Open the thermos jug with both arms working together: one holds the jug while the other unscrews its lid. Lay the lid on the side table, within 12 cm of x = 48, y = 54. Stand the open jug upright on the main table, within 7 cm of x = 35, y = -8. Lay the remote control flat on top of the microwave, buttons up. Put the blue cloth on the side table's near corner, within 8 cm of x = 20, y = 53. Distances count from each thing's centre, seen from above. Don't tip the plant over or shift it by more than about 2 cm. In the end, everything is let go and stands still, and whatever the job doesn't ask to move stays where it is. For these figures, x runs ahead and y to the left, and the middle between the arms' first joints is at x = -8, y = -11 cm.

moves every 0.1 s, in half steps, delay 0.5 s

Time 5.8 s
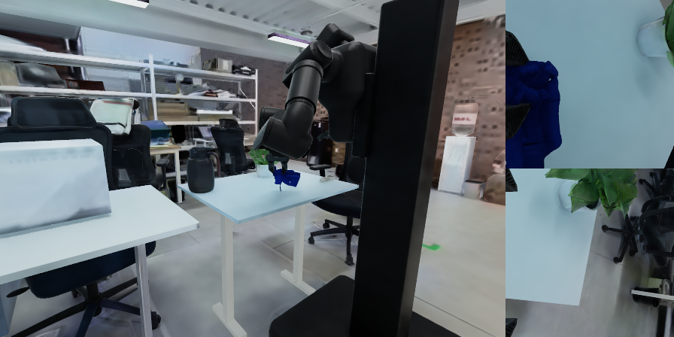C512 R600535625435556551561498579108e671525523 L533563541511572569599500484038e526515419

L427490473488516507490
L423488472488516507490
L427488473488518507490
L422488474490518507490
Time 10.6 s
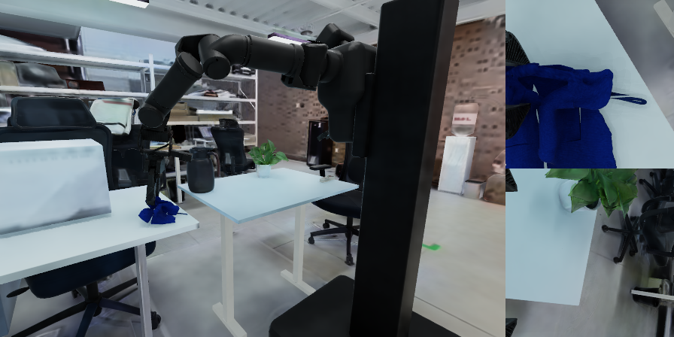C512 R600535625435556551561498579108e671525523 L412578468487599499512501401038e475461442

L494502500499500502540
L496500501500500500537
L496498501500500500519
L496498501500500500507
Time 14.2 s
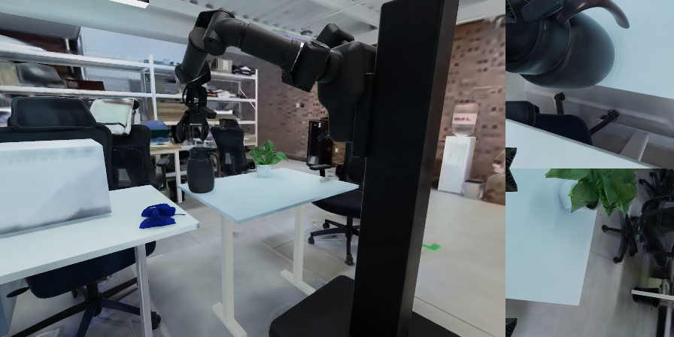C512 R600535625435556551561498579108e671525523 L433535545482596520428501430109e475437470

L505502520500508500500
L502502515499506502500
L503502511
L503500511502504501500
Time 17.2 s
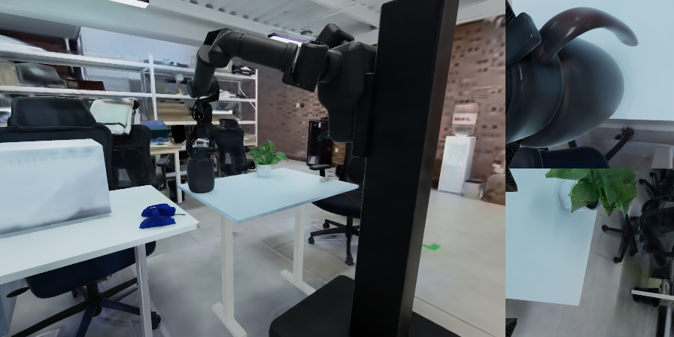C512 R600535625435556551561498579108e671525523 L438551559483596524418500443095e477444485

L499476510
L496488507
L496490507
L496490507
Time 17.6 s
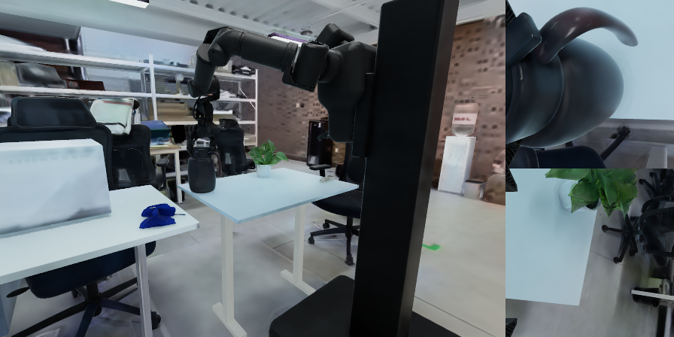C512 R600535625435556551561498579108e671525523 L440549557484596522418500443095e476442484

L496490507
L496492507
L496494505
L497496503
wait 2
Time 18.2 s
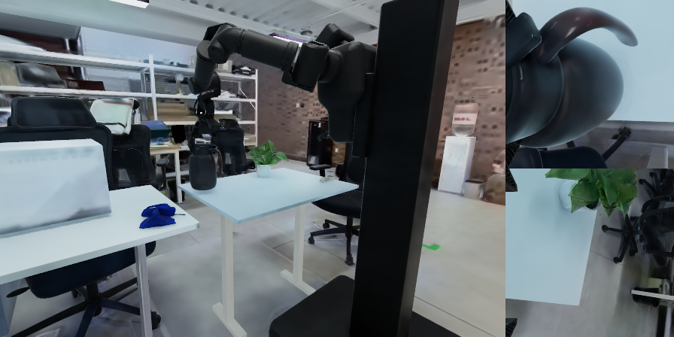C512 R600535625435556551561498579108e671525523 L440547558484596523418500443095e477441483

hold
R493502494502500501460 L508498502
R487504486501498502460 L515500504
R474512468501496504460 L537500510
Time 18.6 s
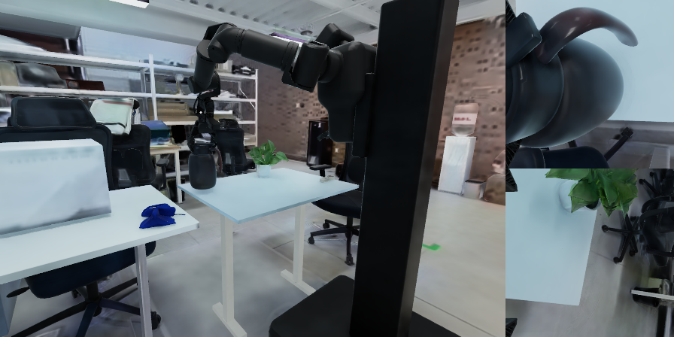C512 R600535625435556551561498579108e671525522 L440546558484596523418500443095e477440483

R464516457502494507468 L549502512
R456520448504492507484e524472442 L558500514
R457522446504494507492e537464448 L558500514
R460528441500492506500 L560500517
R459528441500492506500 L562502515
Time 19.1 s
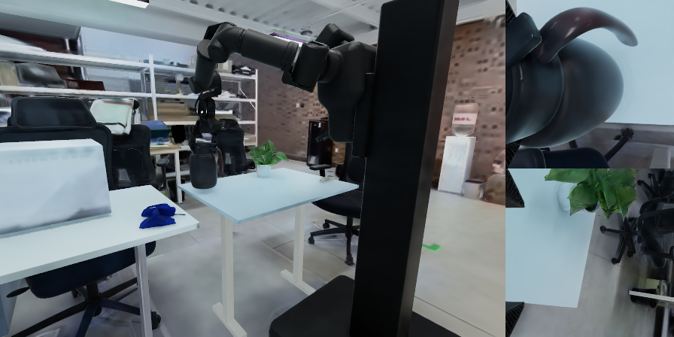C512 R597535622434554551560498580072e671524518 L443546559483596523418499442095e477440483

R457526444502494507500 L562502515
R456526444502494507500e542462485 L562502515
R456526444502492507500e552462500 L562500517
R457530440500490506500 L562500515
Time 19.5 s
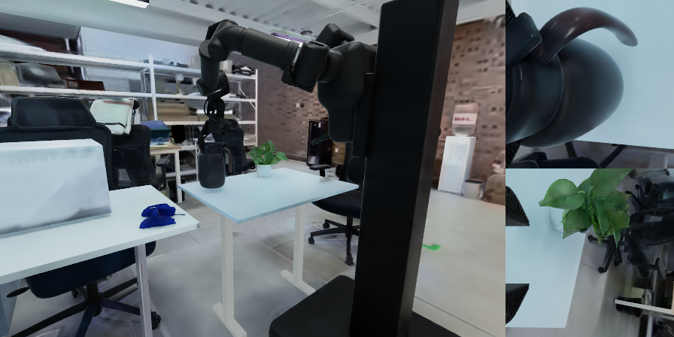C512 R588538613428548550556498583056e675519508 L454546562483596524418500442095e477439482

R456528442500492506500 L562502515
R456524444502492507500e530480513 L562502515
R454522443502492509500e536482527 L563504513
R455526439502490507500 L563506512
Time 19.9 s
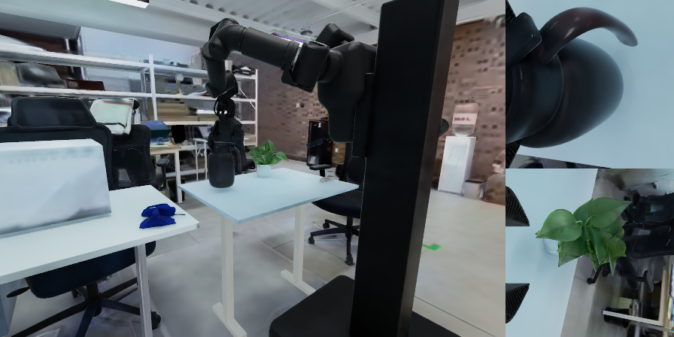C512 R579541603423542549553498585056e680513503 L465546566483596524418500442095e478438483

R454526441502492507500 L563506512
R456524444502492509500 L565506514
R455522446502492509500e506506524 L565506514
R454520448502494507500e504510530 L563508512
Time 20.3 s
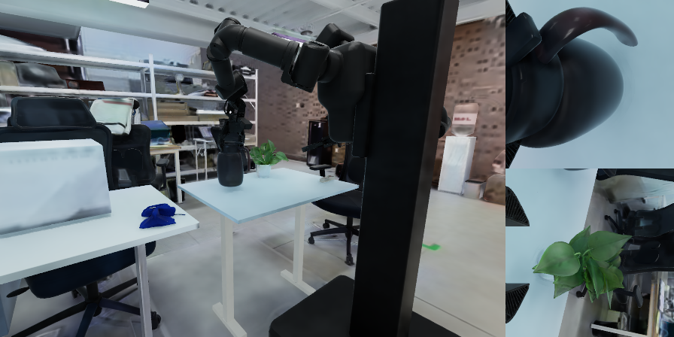C512 R571545593419536546549498587056e684510503 L477545569483596524418500442095e479437486

R452520443502490507500 L561508511
R451518445502492509500 L563506512
R454520450502494509500 L563506512
R454518450502494509500e482522518 L563506512
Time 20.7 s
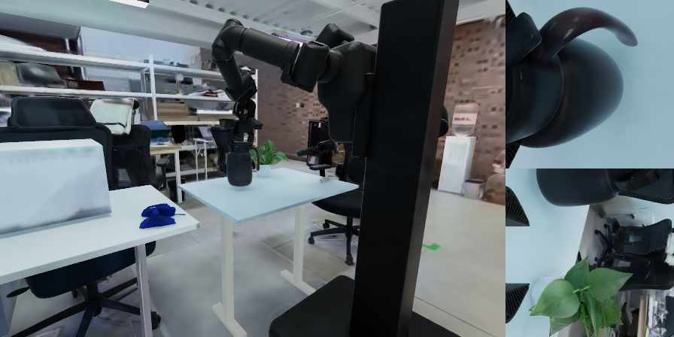C512 R562549583415530543545499589056e685510506 L488546572483596524418500442095e480437491

R449518467502494507500e479528529 L561508511
R450516480503494505500 L557508510
R464508494 L540508505
R472504503 L527512501
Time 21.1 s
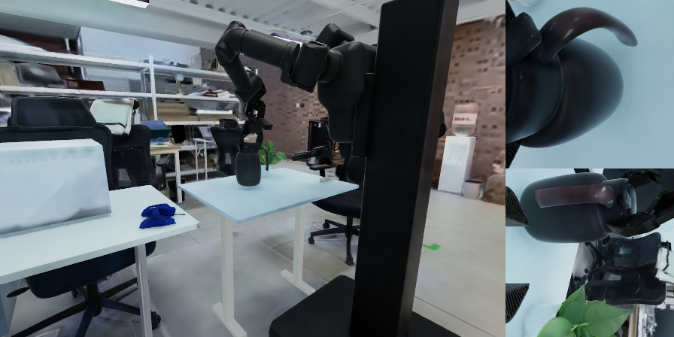C512 R553552572411525539540500592056e684513509 L500546576483596524418500442095e483437496

R473504509e486518529 L518514501
R474504509e488518536 L521514500
R477504506 L517512499
R482504503 L515512498
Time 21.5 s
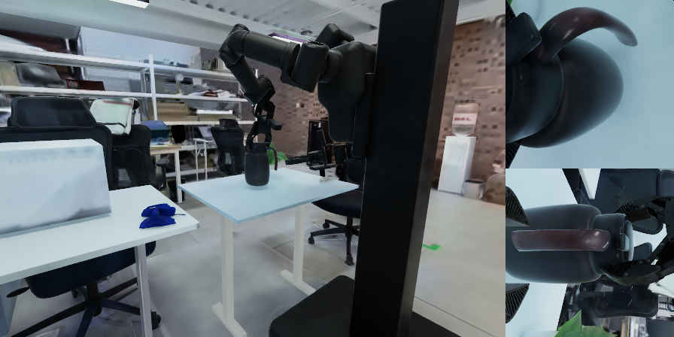C512 R544556567409521537538500593056e679518513 L510547578483596524418500443095e485438501

R487504503 L511510497
R489504503e496508522 L509510498
R488504505e497508526 L509512498
R486504504 L509514498
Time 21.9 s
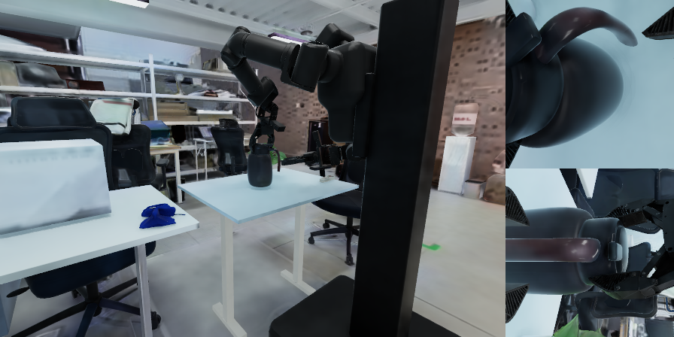C512 R540556569409521537538500593056e676521516 L513549579483596524418500442095e486439504

R491502502 L505510497
R496502501500500500460 L503508497
R496502501500500500460 L505508497
R498502501500500500463e502502515 L505508497
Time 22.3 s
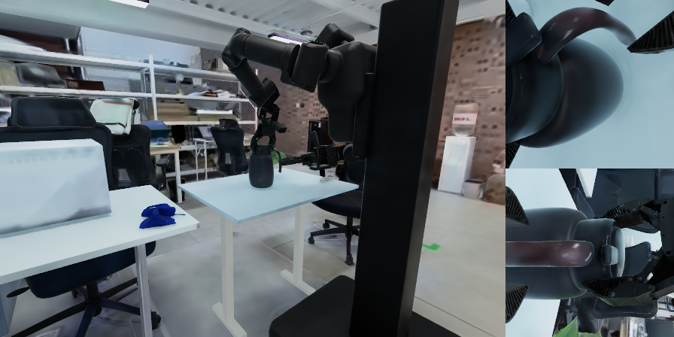C512 R537557570409521537538500593056e675522518 L514550579483596524418500443095e487439505

R498500501500500500481e502500515 L504508495
R499500502500500500485 L504508493
R499500502500500500485 L505508491
R500500500500500500485 L504508493
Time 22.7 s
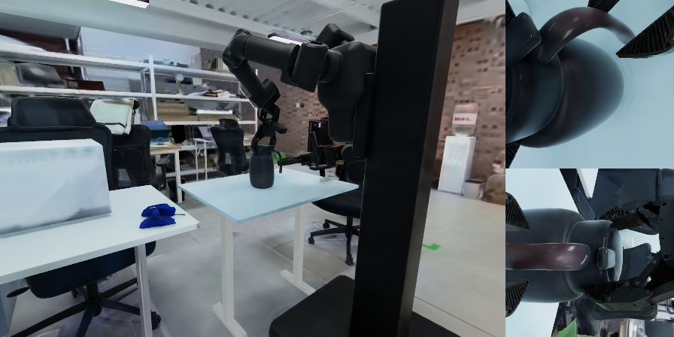C512 R536557570409521537537500593029e674523521 L514551580483596524418500442095e487440505

L504508493
L504508493
L504508493
L504506493496500499514
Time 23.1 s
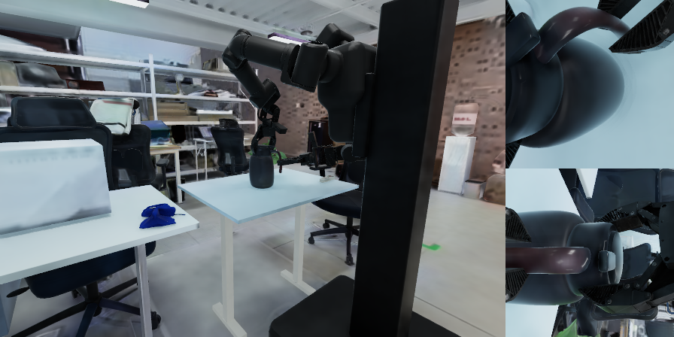C512 R536557570409521537538500593025e674523522 L514551580483595525418500442095e487440506

L504504493496500499515
L504492493490506493512
L499476498484510489506
L496458505480512488500
L504454501475516485500
L503458503477514487485
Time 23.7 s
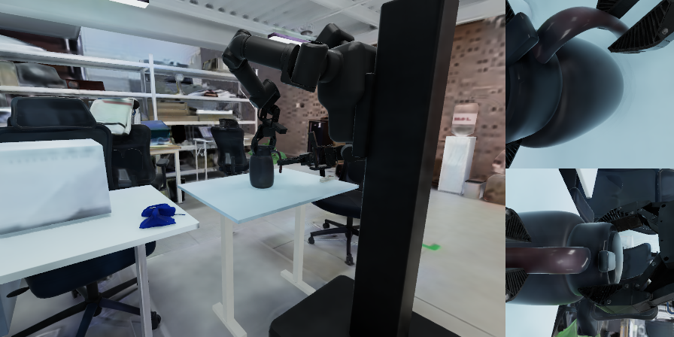C512 R536557570409521537538500593025e674523522 L515551580483596524418500443099e487440506

L501464504482510491485
L501482504491506495487e506514514
L496494505498500499494e497512503
hold
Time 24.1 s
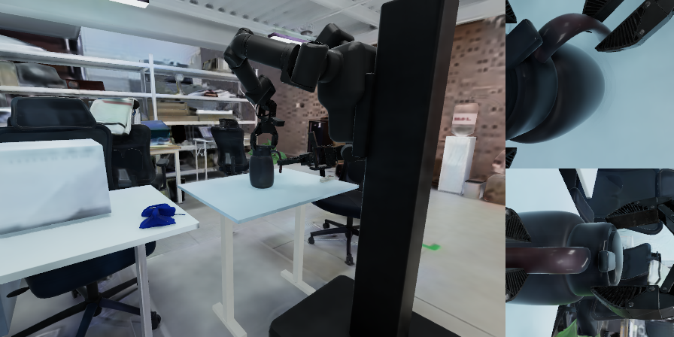C512 R536557570409521537538500593025e674523522 L517546577496600508412500452109e490438508

L498498501
L498498501
L497498503
L498498501
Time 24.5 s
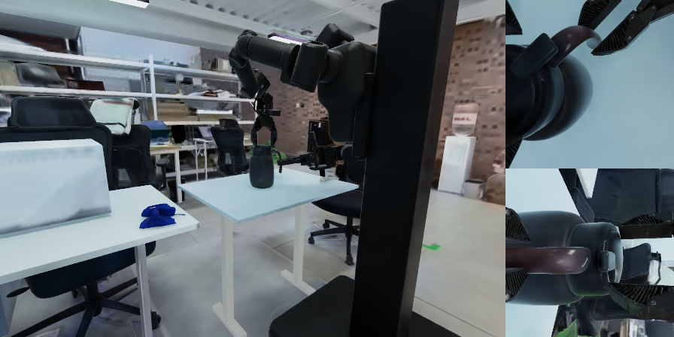C512 R536557570409521537538500593025e674523522 L518542577500600500410500457093e492439512

hold
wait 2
L495500503500500500463
L493502504500498500463
L495502505500498500470
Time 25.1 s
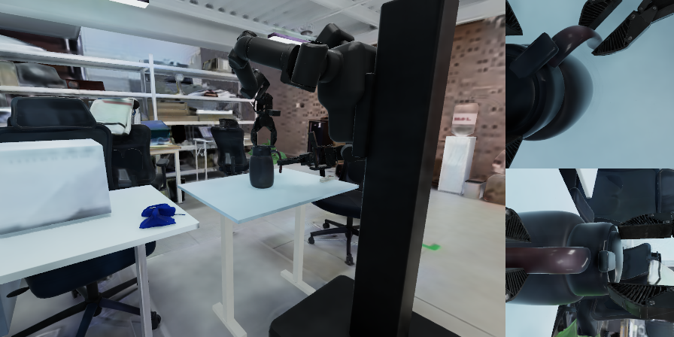C512 R536557570409521537538500593025e674523522 L518542577500600500410500456093e492439512

L504504501501500498484
L504502501500486500484
L504500501500472500484
L504500501501440498490e478502475
L502502501501414498490e476500468
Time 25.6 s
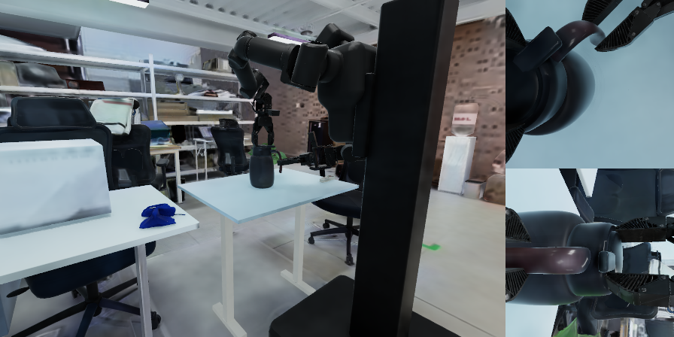C512 R536557570409521537538500592025e674523522 L516541578499600500411500455074e492439512

L502502501502404499490
L500500500500500500490
L500500500500500500490
L501500502500492500490
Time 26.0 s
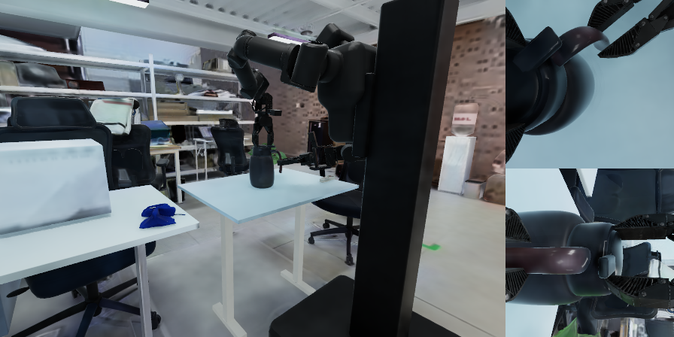C512 R536557571410521537538500592025e674523522 L516541578499600499424499436074e491439510

L501500504500494500490
L501498502501486498490
L501498502501472498490
L501498502502444501490
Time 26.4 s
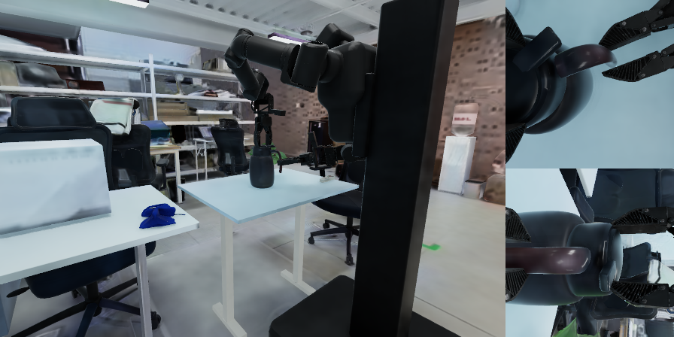C512 R536557570409520537538500593025e674523522 L517541577500600499433499425074e489439508

L499498502501420502490
L499498504501414502490
L499498504502414501490
L499498504502434501490
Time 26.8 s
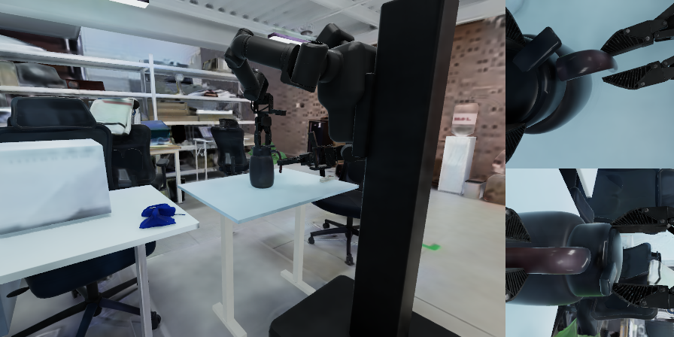C512 R536557570409521537538500593025e674523522 L517541577501600499444500417074e489439507

L497496503501454502490
L496496505501460502490
R501502502 L496496505501460502490
L496494505500464500490
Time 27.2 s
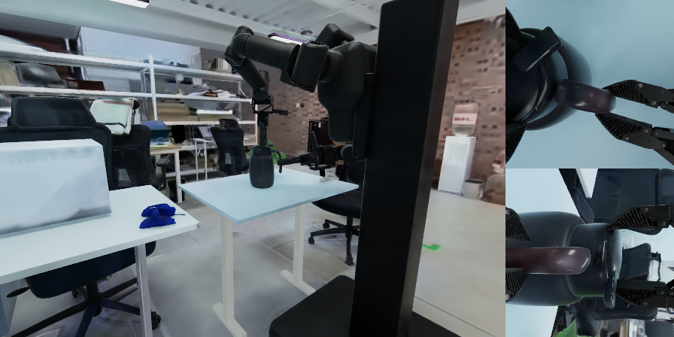C512 R536557570409520537538500593025e674523522 L517541577502600499503499400074e489438507

L496492505500466500490
L496480505502480501490
L495470505501494502490e497496495
L495446505498502506490e509472498
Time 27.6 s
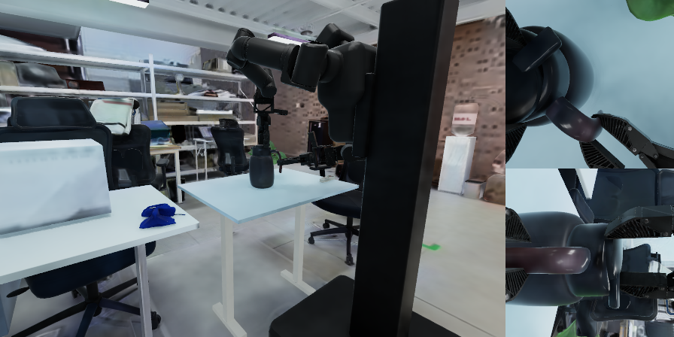C512 R536557570409520537537500593025e674523522 L517541577501600500534499406074e490440509

L495430505497506512490
L494452507499506510490
L495484505501504504490
hold
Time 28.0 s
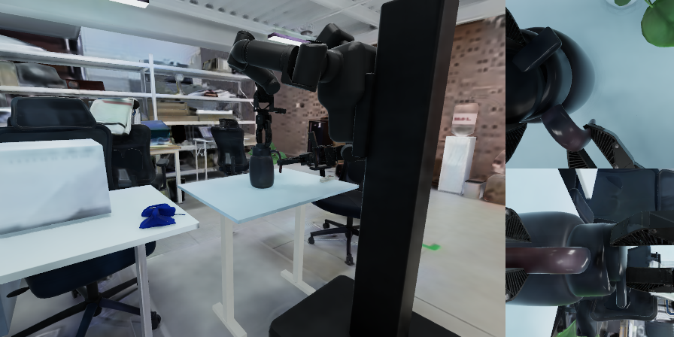C512 R536557570409520537537500593025e674523522 L518537577502600499547499412074e491439511

hold
hold
hold
hold
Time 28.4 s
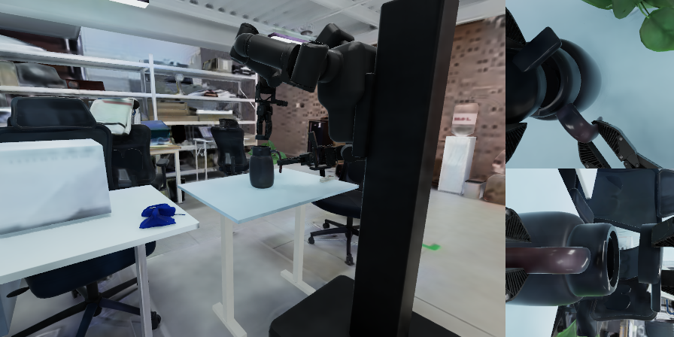C512 R536557570409520537537500593025e674523522 L517528578497600498545499411074e493435511

hold
R499498502500500500535 L491500495
R499498502500500500535 L482500491499502502490
R498492499500498500529 L464502480499502504490
R499490498499498502512 L450502471499504504490
R505488497 L439504466497504503490
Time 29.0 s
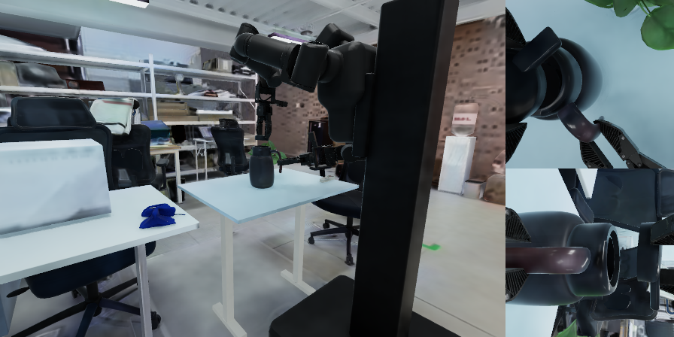C512 R536557570409520537538500593025e674523522 L517529578497600498544499410074e493434510

R510490493 L437504464496506505490
R524488488 L436504463498506506490
R535486485 L436504463499504504490
R541490487501498498500 L437508464497504503490
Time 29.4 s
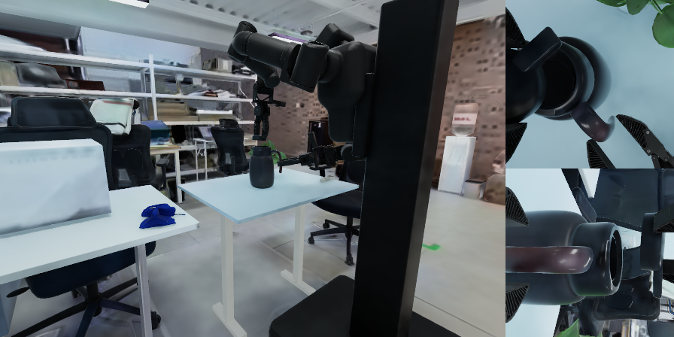C512 R536557570409521537537500593058e675523522 L510529574495600498542500409074e490433506

R543492489499496498500 L440514462496506505490
R543496502497490495500 L442522463498506506490
R542502514496486491500 L442526463499504504490
R540504526499484489500 L442528463499504504490
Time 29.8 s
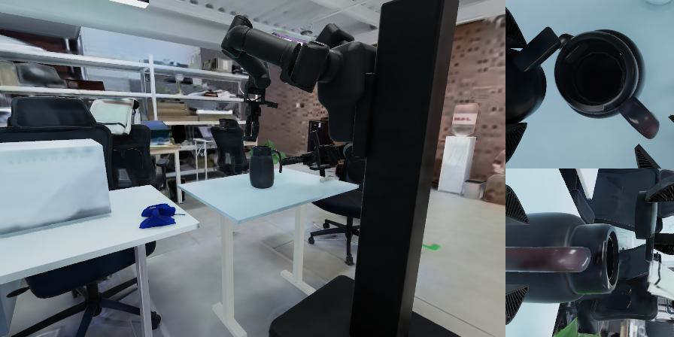C512 R540556569409521536537500593059e679520522 L497530567492600497539500408074e486432498

R539504525499482489500 L443530465499504504490
R538506527497480487500 L444530463497504503490
R538506527497480487500 L444530463496504505490
R537504529501482488500 L441530465498504506490
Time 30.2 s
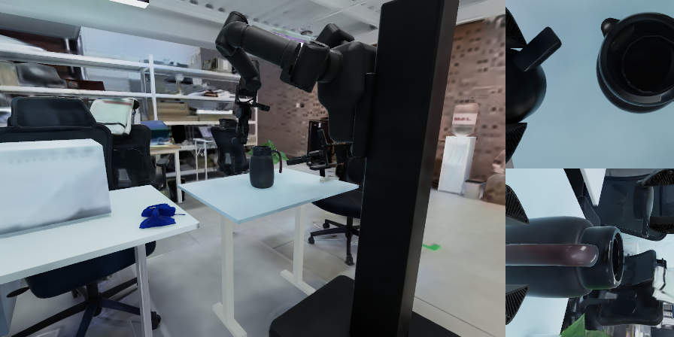C512 R549557569408526531532501595059e687514525 L486533560488599496534500406074e482432490

R538506527501482488500 L441530465499506504490
R538506527499480487500 L439530464499504504490
R539508530500480485500 L441530465499504504490
R539510530502482486500 L441530465499504504490
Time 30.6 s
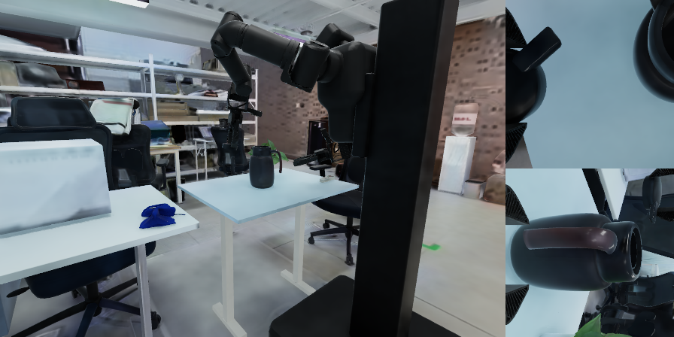C512 R556559573408533519520501598059e693509534 L476538554486599495531500405074e479434484

R538510527502482486500 L441530465498504506490
R538512527502482486500 L441530465498504506490
R539510530501482488500 L442532463499504504490
R540510528501482488500 L440532462499504504490
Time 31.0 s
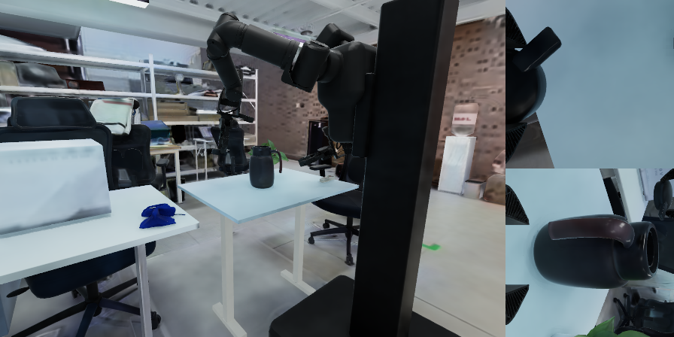C512 R564560578409542506507501600059e697502544 L464544547482598495527500404074e477436478

R540510528502480486500 L442532463499504504490
R538508527502480486500 L442530463499504504490
R537508531504482487500e498480529 L440530462498504506490
R536508529505482489500e497484526 L442532463498504506490
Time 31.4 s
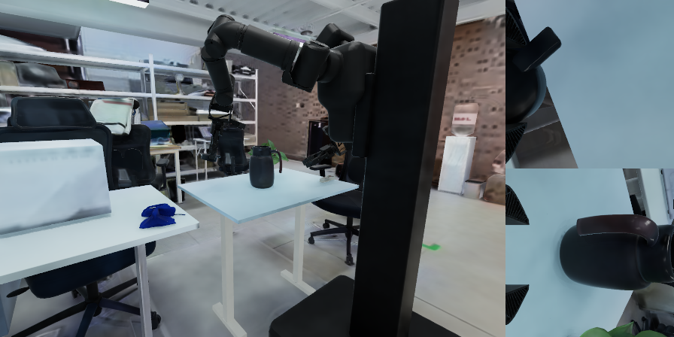C512 R573563584414551494493500600059e699494554 L451551540478598496522501402074e475439473

R536508529505482489500 L444532463497504503490
R537508529506480487500 L442532461497504503490
R537508531506480487500 L440530462498504506490
R537508531506482487500 L441532460498504506490
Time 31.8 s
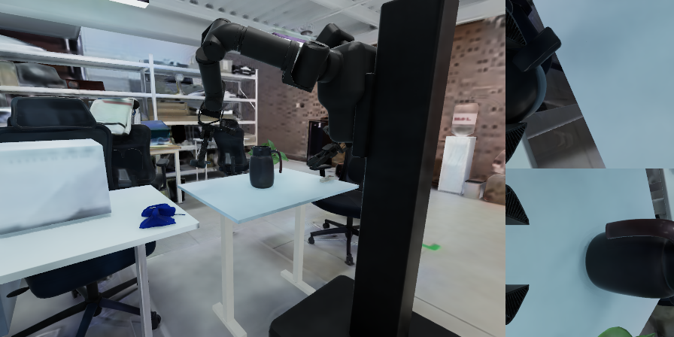C512 R581566590422560483479501598059e699489561 L440556533475597496518501402074e474442470

R536510527505482489500 L440532462499504504490
R536510527505480489500 L440532462499504504490
R538512527506480487500 L441530460498504506490
R537510529508482488500 L442532461498504506490
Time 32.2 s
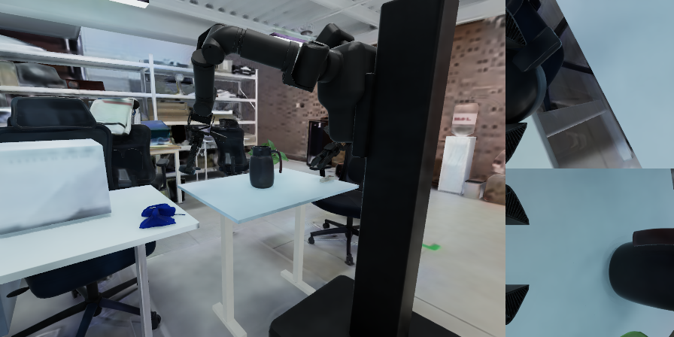C512 R589568595430567475466500594059e698485567 L428563526472596496514500401074e473446469

R536508529507482490500e490500514 L442532461498504506490
R536510527507482490500e490504512 L442532461498506506490
R534508528507482490500 L442530463499506504490
R534508526507482490500 L444530463499504504490
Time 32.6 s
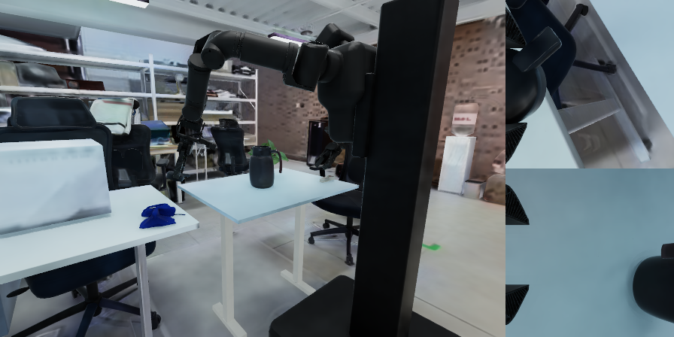C512 R597571601440574469454500589059e696482572 L417568520469595497510500400074e473450469

R530506527508484492500 L450528469498504506490
R520504518505488495500 L466522480
R517504513504490495500 L475522487
R514504510503490497500 L479522492
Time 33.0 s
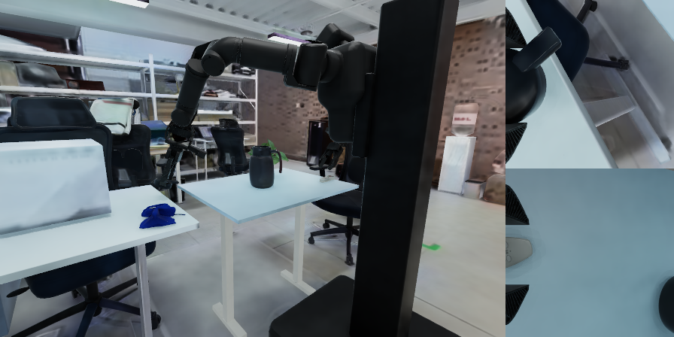C512 R605574606451580465443501582059e694482575 L406574513466594499506501400074e472456470

R510504507502492499500 L483522493
R509502507502494499500 L487516496
R507502504502496499500 L488512497
R504500501502496499500 L492510498
